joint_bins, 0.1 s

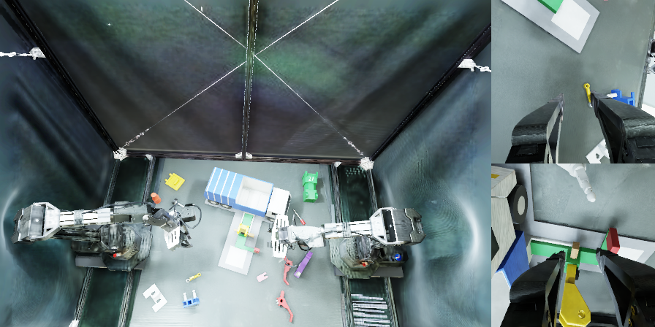R joints -1 -4 33 -12 47 -168, 35 -113 108, 15 22 -96, -99 9 -13, 31. L joints 14 -32 53 -30 41 9, -5 191 159, -22 -56 -80, -87 -25 42, 28. Camera -218 11 1257, 44 -2 -90, 3 -100 3

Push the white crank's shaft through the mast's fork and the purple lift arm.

134 121 136 121 129 132 128 128 128 128 128 128 128 116
